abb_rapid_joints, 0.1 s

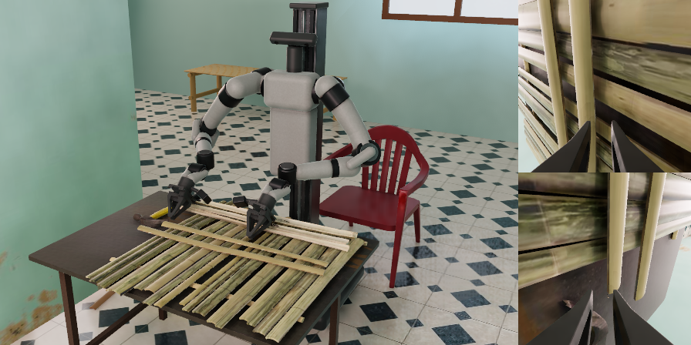R joints 6 49 -23 -129 -59 36 -41, 493 -216 48, 73 -2 -68, 68 -1 73, 16. L joints -10 41 -47 -121 -54 46 -34, 495 83 44, 71 -13 -69, -70 1 -72, 17. Camera 1899 820 831, -84 -42 -34, -45 89 0
T_ROB_R: MoveAbsJ [6.2,49.1,-23.4,-128.9,-59.0,35.8,-40.9], vmax, fine, tool0;
T_ROB_R: g_MoveTo 16.2;
T_ROB_L: MoveAbsJ [-9.7,41.1,-47.2,-120.9,-53.8,46.3,-34.1], vmax, fine, tool0;
T_ROB_L: g_MoveTo 16.6;

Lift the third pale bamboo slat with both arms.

T_ROB_R: MoveAbsJ [5.9,52.3,-24.2,-131.9,-56.5,38.5,-44.8], vmax, fine, tool0;
T_ROB_R: g_MoveTo 15.8;
T_ROB_L: MoveAbsJ [-10.6,43.3,-47.8,-124.0,-52.1,47.6,-37.8], vmax, fine, tool0;
T_ROB_L: g_MoveTo 16.3;
